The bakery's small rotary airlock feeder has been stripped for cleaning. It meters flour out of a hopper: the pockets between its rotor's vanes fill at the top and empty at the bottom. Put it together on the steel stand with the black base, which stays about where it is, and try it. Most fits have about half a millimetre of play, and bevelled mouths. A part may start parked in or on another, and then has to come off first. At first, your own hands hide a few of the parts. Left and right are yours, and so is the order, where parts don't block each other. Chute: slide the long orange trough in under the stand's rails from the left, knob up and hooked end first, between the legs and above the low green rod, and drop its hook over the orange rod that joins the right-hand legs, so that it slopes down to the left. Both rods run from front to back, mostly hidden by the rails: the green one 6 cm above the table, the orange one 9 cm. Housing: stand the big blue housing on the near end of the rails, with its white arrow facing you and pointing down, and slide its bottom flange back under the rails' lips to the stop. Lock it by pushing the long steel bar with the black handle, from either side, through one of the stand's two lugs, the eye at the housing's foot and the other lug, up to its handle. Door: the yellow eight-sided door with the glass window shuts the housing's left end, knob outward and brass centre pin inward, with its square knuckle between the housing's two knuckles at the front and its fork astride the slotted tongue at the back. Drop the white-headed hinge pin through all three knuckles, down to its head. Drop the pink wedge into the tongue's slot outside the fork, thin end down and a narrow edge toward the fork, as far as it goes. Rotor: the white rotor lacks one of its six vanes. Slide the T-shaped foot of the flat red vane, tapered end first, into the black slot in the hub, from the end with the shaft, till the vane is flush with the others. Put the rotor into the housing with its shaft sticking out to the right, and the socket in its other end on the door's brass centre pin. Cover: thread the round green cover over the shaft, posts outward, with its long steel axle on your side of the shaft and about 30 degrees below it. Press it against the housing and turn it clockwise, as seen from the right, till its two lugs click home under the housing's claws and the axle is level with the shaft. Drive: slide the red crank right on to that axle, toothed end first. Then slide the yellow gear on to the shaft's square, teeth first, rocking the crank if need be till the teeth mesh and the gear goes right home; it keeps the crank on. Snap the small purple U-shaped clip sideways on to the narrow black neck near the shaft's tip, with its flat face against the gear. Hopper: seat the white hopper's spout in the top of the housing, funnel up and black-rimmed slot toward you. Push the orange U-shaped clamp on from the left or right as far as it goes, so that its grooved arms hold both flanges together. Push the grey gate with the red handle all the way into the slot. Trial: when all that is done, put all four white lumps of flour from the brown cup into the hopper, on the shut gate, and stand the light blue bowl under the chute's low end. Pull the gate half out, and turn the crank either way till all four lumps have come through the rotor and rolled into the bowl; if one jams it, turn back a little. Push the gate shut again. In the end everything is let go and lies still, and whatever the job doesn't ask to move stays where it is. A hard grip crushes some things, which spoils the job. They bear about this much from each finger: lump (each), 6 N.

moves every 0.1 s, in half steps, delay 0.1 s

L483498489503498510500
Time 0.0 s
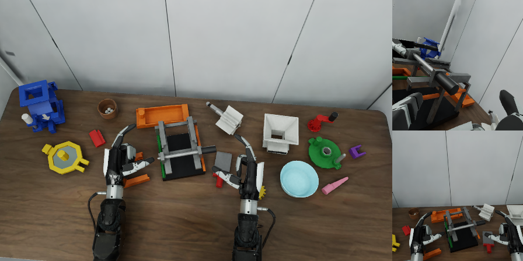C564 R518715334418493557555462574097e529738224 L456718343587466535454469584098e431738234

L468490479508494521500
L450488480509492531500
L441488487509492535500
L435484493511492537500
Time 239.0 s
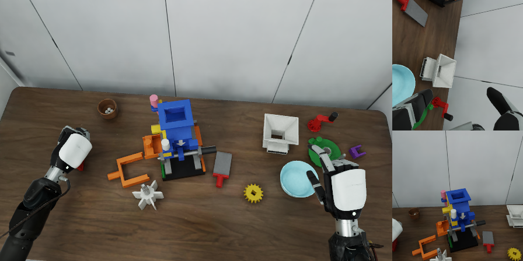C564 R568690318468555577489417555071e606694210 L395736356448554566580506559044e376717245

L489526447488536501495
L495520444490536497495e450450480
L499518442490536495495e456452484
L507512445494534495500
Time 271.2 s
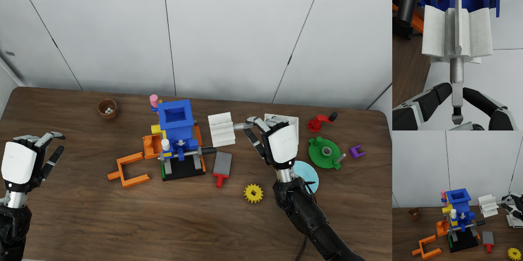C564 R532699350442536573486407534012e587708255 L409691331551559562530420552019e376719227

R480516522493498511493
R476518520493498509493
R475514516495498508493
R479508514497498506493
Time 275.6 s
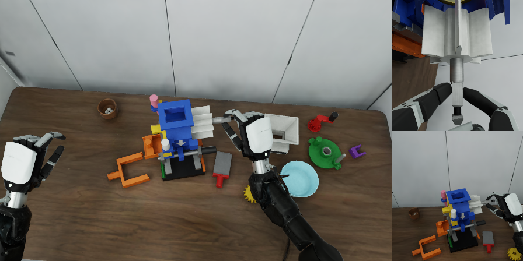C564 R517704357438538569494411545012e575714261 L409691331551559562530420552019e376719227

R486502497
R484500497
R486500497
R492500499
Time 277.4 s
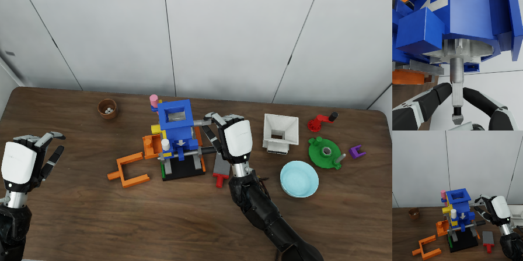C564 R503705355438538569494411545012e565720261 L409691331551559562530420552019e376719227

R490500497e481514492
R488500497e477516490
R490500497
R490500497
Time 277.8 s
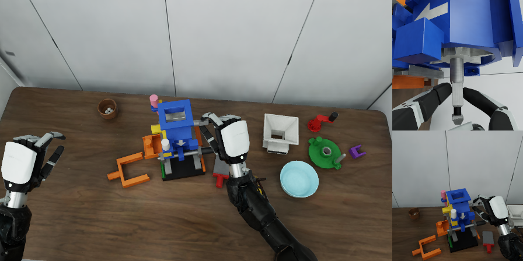C564 R501705354439539569494411545012e563722260 L409691331551559562530420552019e376719227

R494498499
hold
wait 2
R498498498502502500509
R496500498
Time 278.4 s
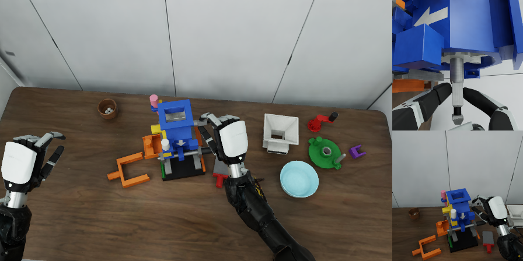C564 R500705354439539569494411545012e562722260 L409691331551559562530420552019e376719227

R494500499
R494498499
R494500499500498500529
R496500498500498500529e489508493
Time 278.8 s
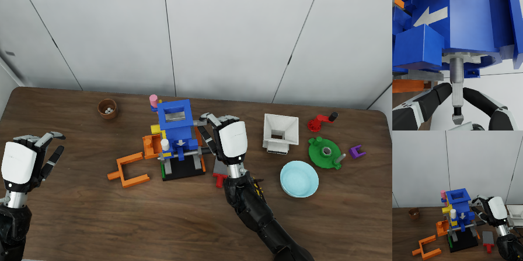C564 R500705354439538569495411545014e561723260 L409691331551559562530420552020e376719227

R496500498500500500513e489508493
R500506500498502500505
R500508500
R502504502
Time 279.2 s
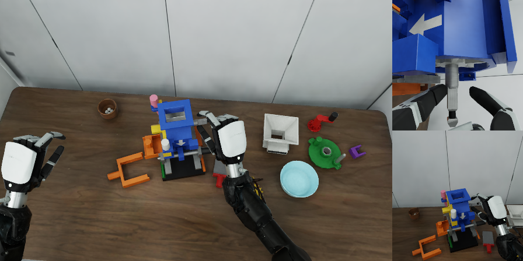C564 R499703354438537570495410543028e560723260 L409691331551559562530420552020e376719227

R502504502
R513498489
R522492478
R526488474
R523494486e506510475
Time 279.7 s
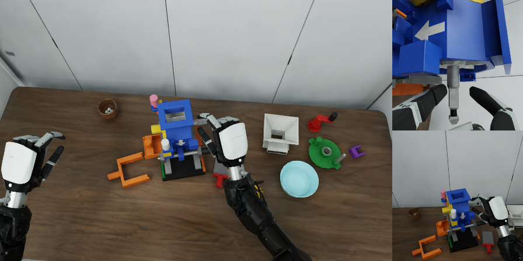C564 R500702351438537569495410544028e561724258 L409691331551559562530420552020e376719227

R517496489e498512478
R517494489
R511492487
R511494487
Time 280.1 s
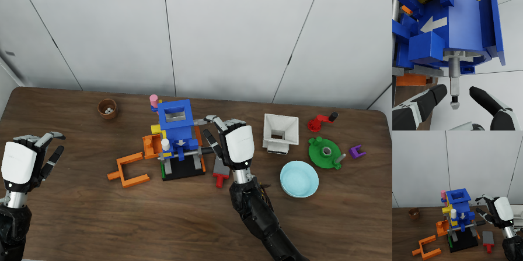C564 R504701349439537569495410544028e563725254 L409691331551559562530420552020e376719227

R515496489
R515496491e498510480
R513496491e494512480
R511496493
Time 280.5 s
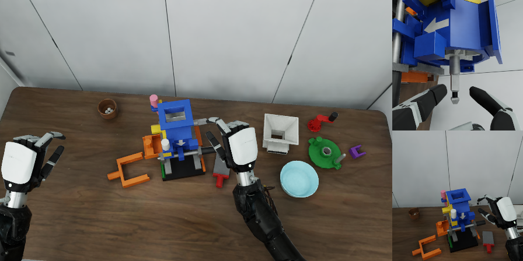C564 R506700347439538570494410544028e564726252 L409691331551559562530420552020e376719227

R502498496
hold
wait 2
R526508500497500492500
R556518501495504484500
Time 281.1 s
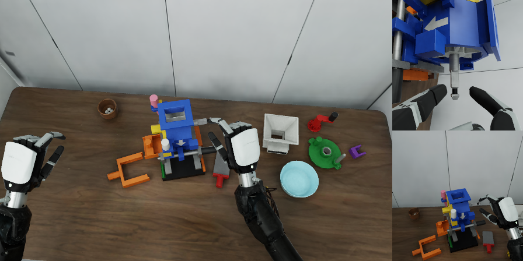C564 R507700346439538569494410544028e565726250 L409691331551559562530420552020e376719227

R573520504494508482500
R579518511494508478500
R576516516494506474500e545476490
R574512518494504476500e542476494
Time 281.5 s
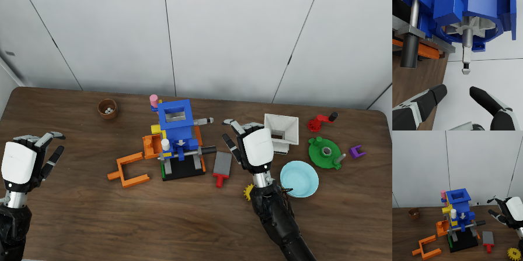C564 R519704347446548569484414548028e573723248 L409691331551559562530420552020e376719227

R578510519494504472500
R580510519493504464500
R557502515498504474500
R553500514498502474500
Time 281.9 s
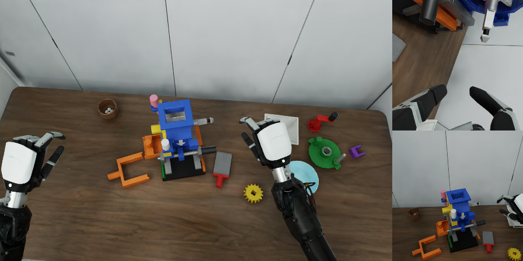C564 R532706350458560568470420552028e582716248 L409691331551559562530420552020e376719227

R559506515495500466500
R572510516492502458500
R580508519492504458500
R578510517493502460500
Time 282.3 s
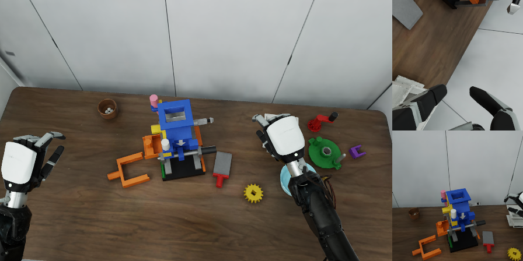C564 R543708352473571565453431555029e590708249 L409691331551559562530420552020e376719227

R578516515489502461500
R553510510492502477500
R553508510494504478500
R563516507490504473500
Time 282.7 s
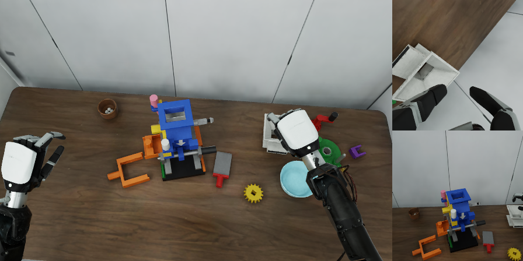C564 R554711355489579561441446560029e597699250 L409691331551559562530420552020e376719227

R555514505490504477500
R563512507490506477500
R569516506488506475500
R563516505488508477500
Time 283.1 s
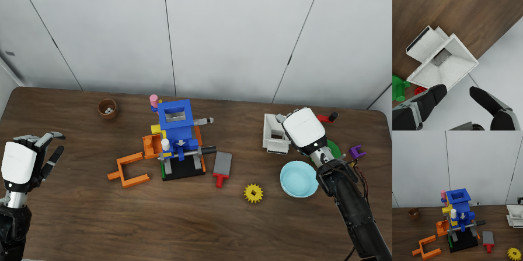C564 R564715355503584555434461564029e600693251 L409691331551559562530420552020e376719227

R566518502488508477500
R568522500486508477500e517454509
R564522501486508479500e517454509
R566524498486510479500
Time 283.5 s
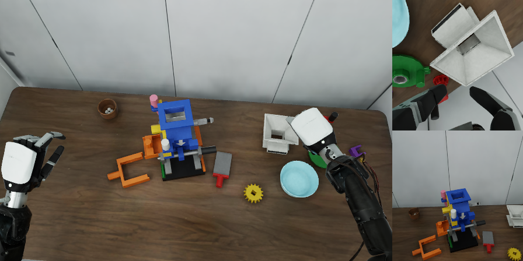C564 R576721355519587546432478570029e602687252 L409691331551559562530420552020e376719227

R560524499486510481500
R554524497487510483500
R536516499491506489500
R526514500493506491500e505476510
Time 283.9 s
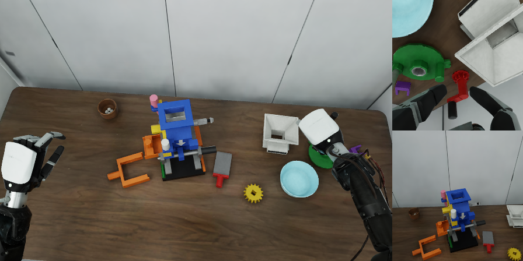C564 R585726355531588536435492575029e603683254 L409691331551559562530420552020e376719227

R524516498491506489500e503476512
R524514498493504491500
R520508500495504492500
R516508501496504494500
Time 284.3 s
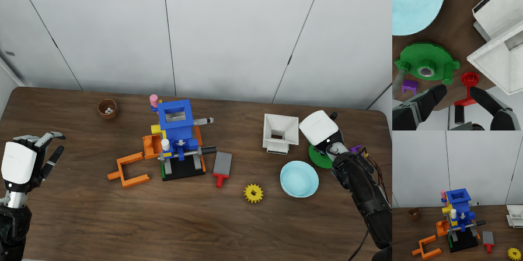C564 R589730354538587531436500577029e603681256 L409691331551559562530420552020e376719227

R514510499496504494500
R514508499496504494500
R512510499496504494500e501484510
R510508501e501482510
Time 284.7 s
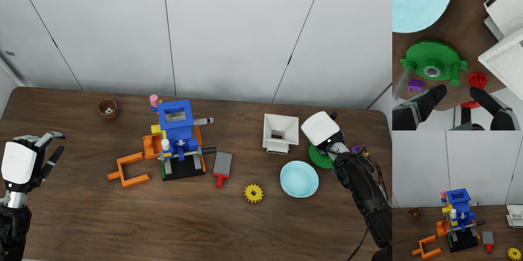C564 R591732353542587526438506579029e603680256 L409691331551559562530420552020e376719227

R508502501
R508494503
R506490505
R504492504
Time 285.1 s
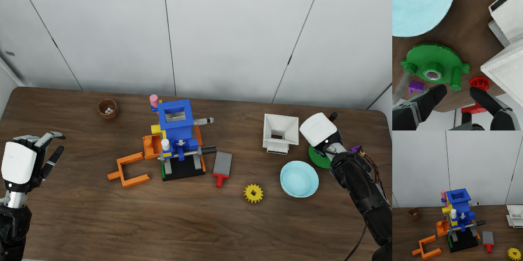C564 R592734353543587525438508578029e603679258 L409691331551559562530420552020e376719227

R504492504
R504494502
R504494502
hold
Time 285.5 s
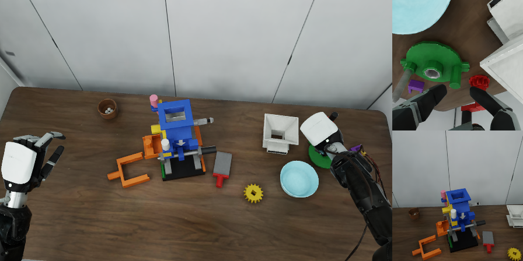C564 R592733354543587525439508579029e603679258 L409691331551559562530420552020e376719227

hold
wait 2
R508512503
R517524507
R523532508500502498500
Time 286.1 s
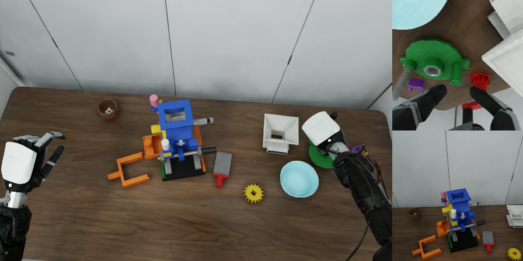C564 R594733354543586526440506579029e603679258 L409691331551559562530420552020e376719227

R515538507
R506532505
R504526504
R502522502
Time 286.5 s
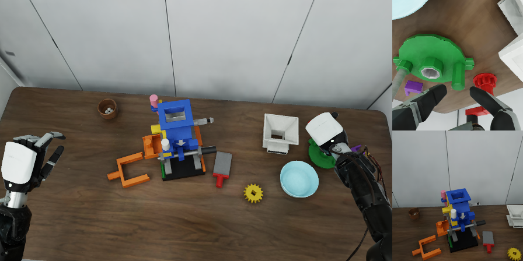C564 R598738356543586526441506580029e601681260 L409691331551559562530420552020e376719227

R502522502e493498513
R498516500498500498467e495494510
R498510500498500498467
R496502502500498500488
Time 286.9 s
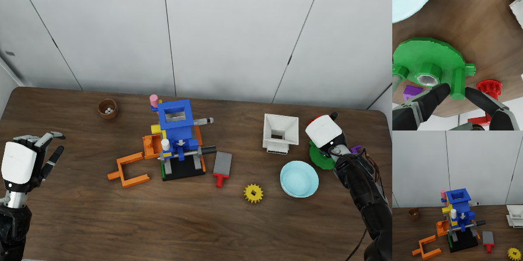C564 R599742356544586525440507580017e600681261 L409691331551559562530420552020e376719227

R494500503500498500488
R496502500500500500488
R494482501
R496462500
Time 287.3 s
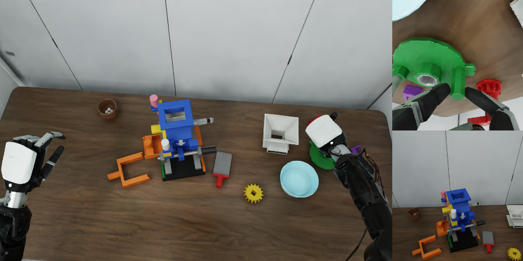C564 R598741356544586525440508580017e600680261 L409691331551559562530420552020e376719227

R496446502
R506436505
R506456505
R502478502
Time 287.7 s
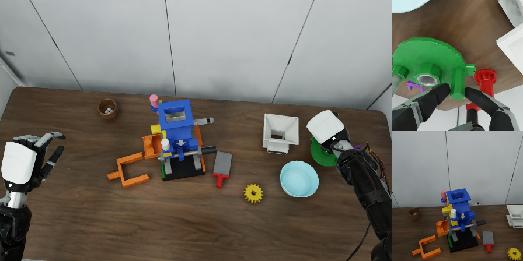C564 R598734356544586525440507580017e602677260 L409691331551559562530420552020e376719227

R500494498
hold
R504498498
R504498498
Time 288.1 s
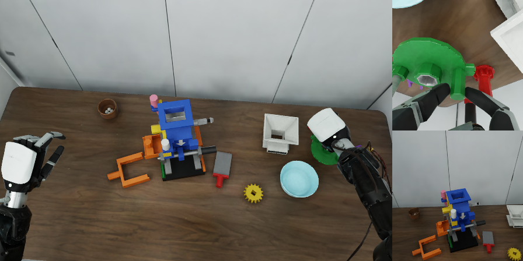C564 R597732356544586526440507580017e602676260 L409691331551559562530420552020e376719227

hold
hold
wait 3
R490464503501502512490
R480430504502502522490
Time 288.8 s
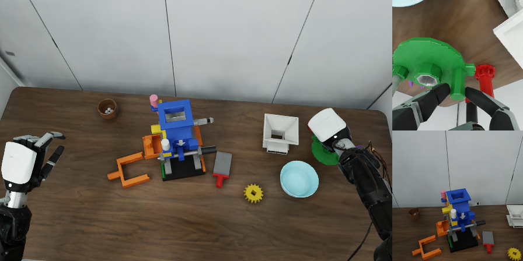C564 R597732356543587525440507580017e603675260 L409691331551559562530420552020e376719227

R471414516506504528490
R466420525507506534490
R456440522503504536490
R452452520501502536490
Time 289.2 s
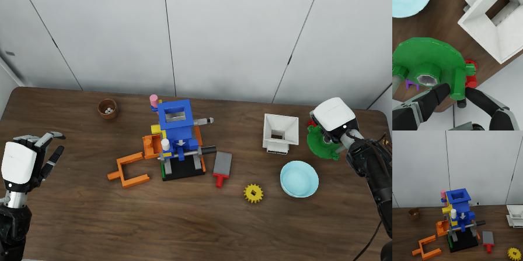C564 R591718358523594525443492582017e604671259 L409691331551559562530420552020e376719227

R448456521499502536490e492488519
R441458519499500536490e492490519
R437460519499496536490
R435462518499496536490
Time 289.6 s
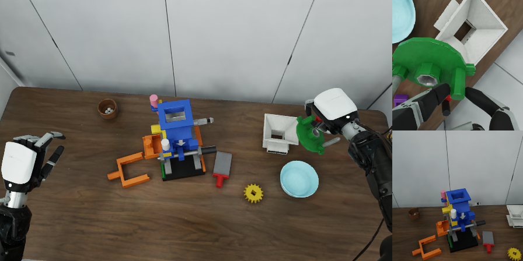C564 R581709360498597523448479583017e603670262 L409691331551559562530420552020e376719227

R433466518499498536490
R429466518499496536490
R453480514500496522490
R453482512500496522490
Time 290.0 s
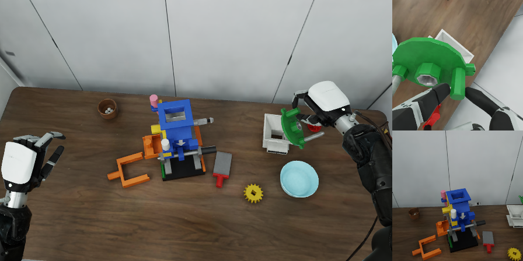C564 R569703363475594522453468582017e600671265 L409691331551559562530420552020e376719227

R439478511499494532490
R453484510500496524490
R445492509498494522490
R433490510495494531490
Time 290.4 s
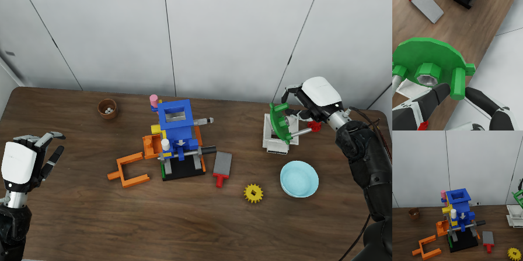C564 R560700365459589520457461581017e598674268 L409691331551559562530420552020e376719227

R447490509496494522490
R444496507496494522490
R432496508495494531490
R451496508496496524490
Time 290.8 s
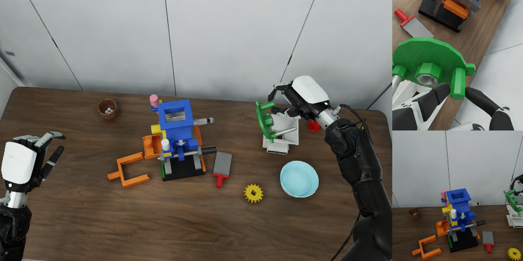C564 R550698366443581515461457581017e594677271 L409691331551559562530420552020e376719227

R442506507494494525490
R434504508493494531490
R452504506494496523490e469542513
R452510502494496521490e467544511
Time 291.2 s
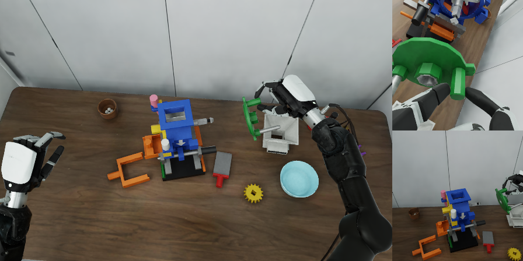C564 R540698367429570510466454582017e589683274 L409691331551559562530420552020e376719227

R456508506494500525490
R458512506492500523490
R468510505495500516490
R474506504495500514490
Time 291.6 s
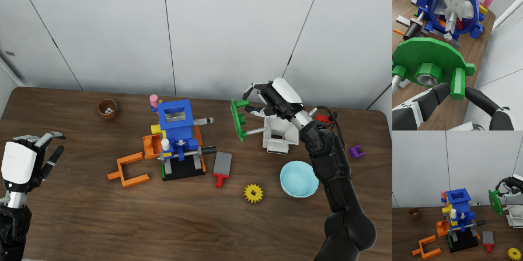C564 R532700367421561506471454584017e584689276 L409691331551559562530420552020e376719227

R478504506495500514490
R478506506497500512490
R478506504497500512490e476528502
R478504502497500512490e476530502
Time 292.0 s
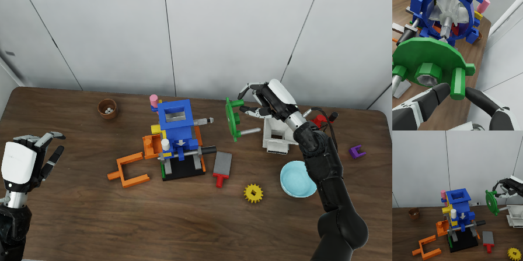C564 R529701368416555505475454585017e581692277 L409691331551559562530420552020e376719227

R478506502497500510490
R480508502495500510490
R486508501497500506490
R490504501
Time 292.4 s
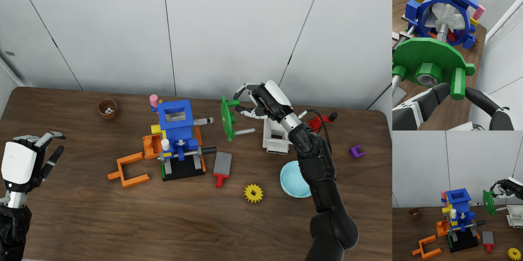C564 R526701368413549504478454586017e578695277 L409691331551559562530420552020e376719227

R494500503
R494500503
R494500503
R494498501
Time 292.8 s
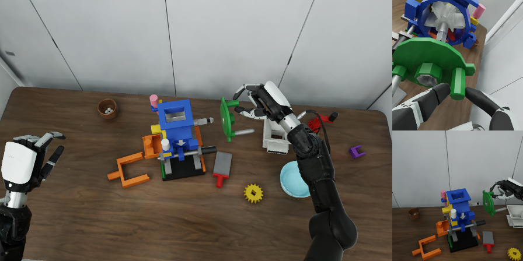C564 R526702368413549504478455586017e578696277 L409691331551559562530420552020e376719227

R496498500
hold
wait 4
R494492499502502502490
R488484499504504506490
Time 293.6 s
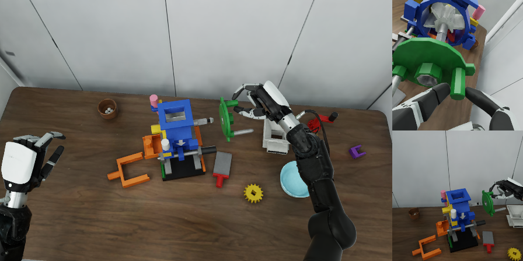C564 R525702368413549503478455586017e577696277 L409691331551559562530420552020e376719227

R484488495504502504490
R484498495
R484502495
R488504497
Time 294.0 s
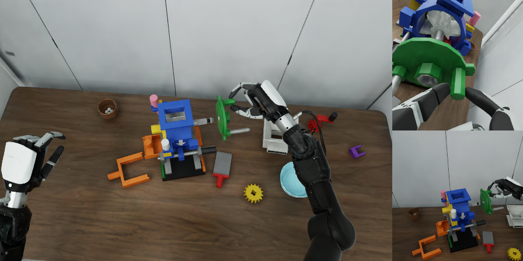C564 R523699368411546505480453586017e577697276 L409691331551559562530420552020e376719227

R494504499e492512499
R500504500e492512499
hold
R500506498
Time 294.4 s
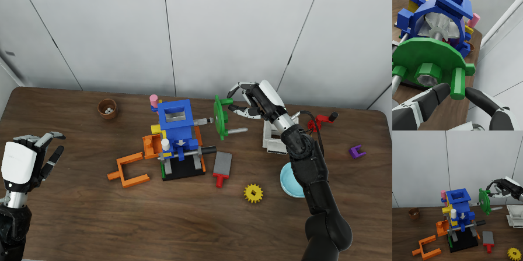C564 R521699368411545506481452586017e576698276 L409691331551559562530420552020e376719227

R500506498
R500506498
hold
hold
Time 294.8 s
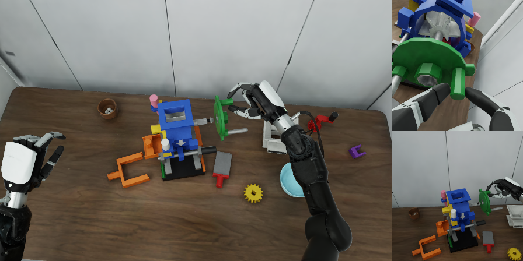C564 R522700368411546506481452586017e576699276 L409691331551559562530420552020e376719227

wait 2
R496500498
R494500497
R490498495
R490498495
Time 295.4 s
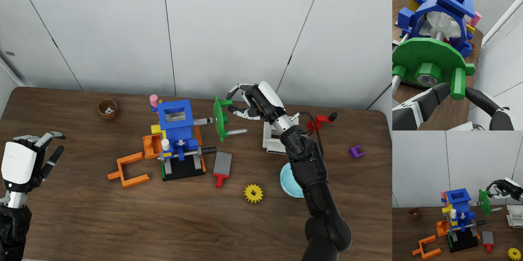C564 R521700367412546505480453586017e576699276 L409691331551559562530420552020e376719227

R494498497
hold
hold
hold
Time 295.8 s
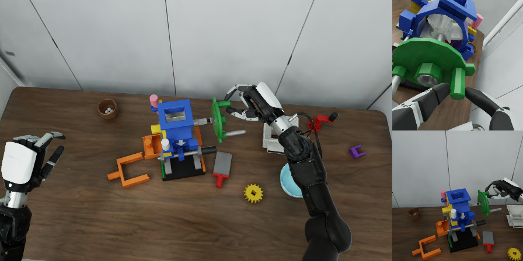C564 R520700366412546505480453586017e576699275 L409691331551559562530420552020e376719227

hold
hold
hold
hold
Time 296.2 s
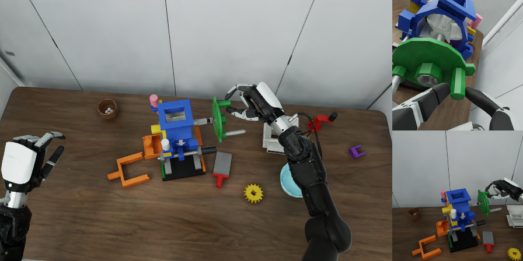C564 R520700367411546505480452586017e576700275 L409691331551559562530420552020e376719227

R500500502
R498502504
R494502503
R488500501
R486498497
R484498497
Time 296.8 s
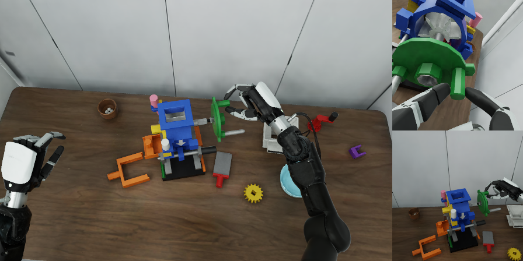C564 R519700367412546506481453586017e576700276 L409691331551559562530420552021e376719227

R486498497
R486500497
R490500497
R494500499
